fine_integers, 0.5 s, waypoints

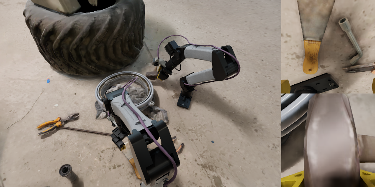R 194 -338 70, 55 20 -81, 26 -96 -7, 41. L 162 142 123, -25 6 -97, -43 -90 6, 79. Camera 8 420 799, 25 -60 -76, -92 -38 0
19368,-33751,6989,-28402,-3379,-8920,4090,16198,14235,12334,30343,-7056,-4046,7946

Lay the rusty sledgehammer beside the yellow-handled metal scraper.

20143,-30047,13281,-28441,-4188,-11111,0,17428,11699,15143,29984,-4028,-3597,7980
